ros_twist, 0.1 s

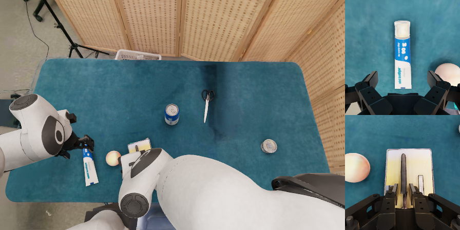R 257 143 66, 41 15 -90, 34 -94 0, 20. L 277 383 86, -24 -9 -97, 33 -94 0, 85. Camera 166 14 863, 36 1 -93, 6 -100 1

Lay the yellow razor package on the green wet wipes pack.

right_twist: {linear: {x: -0.002, y: -0.001, z: 0.017}, angular: {x: 0.00, y: 0.01, z: -0.06}}
right_gripper: {position: 0.032}
left_twist: {linear: {x: 0.000, y: 0.000, z: 0.000}, angular: {x: 0.00, y: 0.00, z: 0.00}}
left_gripper: {position: 0.085}
